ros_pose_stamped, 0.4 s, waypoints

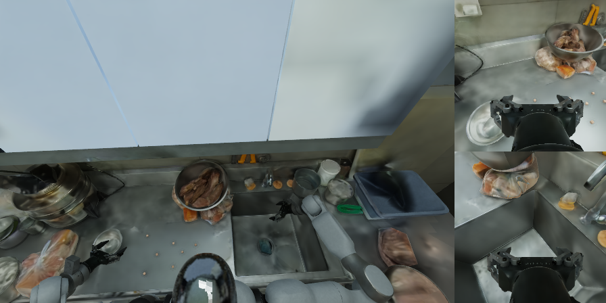R 479 -339 442, 33 47 -82, 82 -58 0, 102. L 296 473 572, 75 -28 -60, -35 -94 -1, 102. Camera -65 -51 1569, 68 -3 -73, -5 -100 -1
right_pose: {position: {x: 0.4788, y: -0.3392, z: 0.4425}, orientation: {x: -0.846, y: -0.439, z: -0.270, w: 0.140}}
right_gripper: {position: 0.1018}
left_pose: {position: {x: 0.2957, y: 0.4727, z: 0.5720}, orientation: {x: 0.880, y: -0.163, z: 0.440, w: 0.077}}
left_gripper: {position: 0.1018}

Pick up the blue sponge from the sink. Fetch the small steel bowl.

right_pose: {position: {x: 0.4470, y: -0.3371, z: 0.4180}, orientation: {x: -0.932, y: -0.227, z: -0.260, w: 0.108}}
right_gripper: {position: 0.0883}
left_pose: {position: {x: 0.2791, y: 0.5446, z: 0.5285}, orientation: {x: 0.858, y: -0.332, z: 0.385, w: 0.072}}
left_gripper: {position: 0.0502}
